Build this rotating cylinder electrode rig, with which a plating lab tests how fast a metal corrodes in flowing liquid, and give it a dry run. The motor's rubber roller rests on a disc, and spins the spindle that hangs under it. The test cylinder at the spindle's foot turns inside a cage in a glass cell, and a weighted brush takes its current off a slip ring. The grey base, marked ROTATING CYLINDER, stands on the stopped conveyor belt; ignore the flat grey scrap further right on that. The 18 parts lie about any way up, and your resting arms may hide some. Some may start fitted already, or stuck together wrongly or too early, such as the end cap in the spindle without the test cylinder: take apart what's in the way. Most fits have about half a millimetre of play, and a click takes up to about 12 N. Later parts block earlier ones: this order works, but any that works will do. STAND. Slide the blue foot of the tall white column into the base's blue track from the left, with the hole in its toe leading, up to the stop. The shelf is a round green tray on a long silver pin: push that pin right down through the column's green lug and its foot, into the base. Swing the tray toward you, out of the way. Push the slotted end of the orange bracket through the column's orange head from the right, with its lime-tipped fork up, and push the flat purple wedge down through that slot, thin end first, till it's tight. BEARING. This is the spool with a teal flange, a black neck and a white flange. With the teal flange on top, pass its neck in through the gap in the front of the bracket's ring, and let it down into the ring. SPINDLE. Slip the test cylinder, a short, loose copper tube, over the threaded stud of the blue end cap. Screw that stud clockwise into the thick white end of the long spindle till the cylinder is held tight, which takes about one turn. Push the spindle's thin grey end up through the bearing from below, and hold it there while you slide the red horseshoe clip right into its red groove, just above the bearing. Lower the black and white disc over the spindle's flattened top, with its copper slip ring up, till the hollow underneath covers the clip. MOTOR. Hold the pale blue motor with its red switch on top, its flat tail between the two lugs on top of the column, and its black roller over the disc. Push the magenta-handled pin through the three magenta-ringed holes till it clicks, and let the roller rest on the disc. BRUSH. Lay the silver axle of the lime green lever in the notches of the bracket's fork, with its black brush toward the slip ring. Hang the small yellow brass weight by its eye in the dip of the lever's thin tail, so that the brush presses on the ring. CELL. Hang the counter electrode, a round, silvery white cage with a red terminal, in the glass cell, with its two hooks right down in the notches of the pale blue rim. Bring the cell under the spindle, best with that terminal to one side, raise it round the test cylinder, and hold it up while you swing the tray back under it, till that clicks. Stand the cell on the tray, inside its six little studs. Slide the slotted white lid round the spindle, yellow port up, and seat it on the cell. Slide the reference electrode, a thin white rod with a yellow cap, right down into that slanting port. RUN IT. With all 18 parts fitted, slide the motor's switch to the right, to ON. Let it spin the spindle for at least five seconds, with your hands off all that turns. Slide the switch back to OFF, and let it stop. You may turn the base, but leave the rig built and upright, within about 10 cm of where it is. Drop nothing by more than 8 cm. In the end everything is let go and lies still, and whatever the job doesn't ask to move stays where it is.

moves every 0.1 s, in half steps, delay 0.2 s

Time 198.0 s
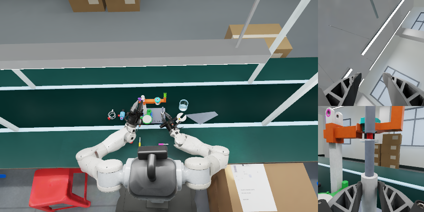C560 R501811415451495587587497549022e584769318 L463757412535438571560572534033e392766315

L467498534478500465500e498488515
L468504533476500464500e498486515
L468508533476500464500e497486514
L469514531475500463500e497484514
L467520530475498463500e497484514
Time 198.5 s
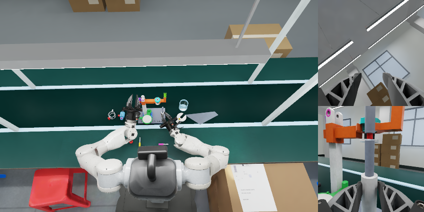C560 R501811415451495587587497549022e584769318 L453757422514447584582554520033e392762319

L469524526475498463500e498484515
L471532523473496462500e498484515
L475536520473496462500e498484515
L480542516474496465500e498484515
L478548511474494465500e499482513
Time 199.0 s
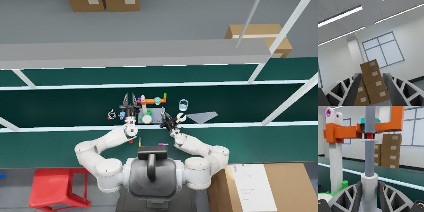C560 R501811415451495587587497549022e584769318 L444766430495469595596525513033e391758323

L480554507471492466500e498482512
L483556502471492466500e498482512
L487558495471492466500e498480512
L488562489469490469500e496480511
L492562482469488469500e499482511
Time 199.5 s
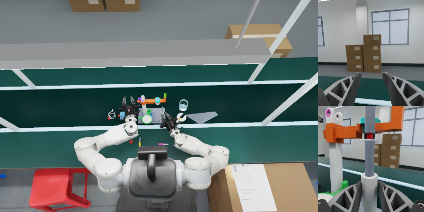C560 R501811415451495587587497549022e584769318 L438781432482499598598497518033e391753327

L495562477469488469500e497482510
L498562471470488472500e497482510
L497562464469488474500e497480510
L501560457468488475500e498480508
L503556454470486476500e498482508
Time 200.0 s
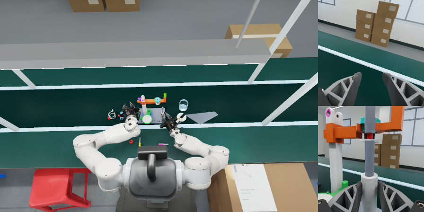C560 R501811415451495587587497549022e584769318 L436798425475534590591478534033e390749329

L506554448469484478500e500484509
L506552444468486480500e498482508
L508548440469486481500e497482505
L504544438473486483500e497484505
L508538436472486484500e497484505
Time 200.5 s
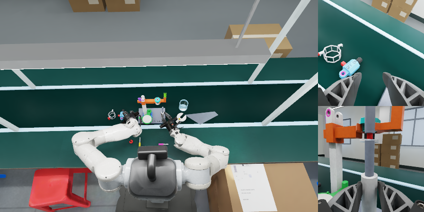C560 R501811415451495587587497549022e584769318 L437813411473564572579473554033e390744331

L508534436471486486500e499484506
L508528436473486487500e499484506
L509526434475486488500e498486503
L508522436475486491500e498488503
L507518438475488491500e498488503
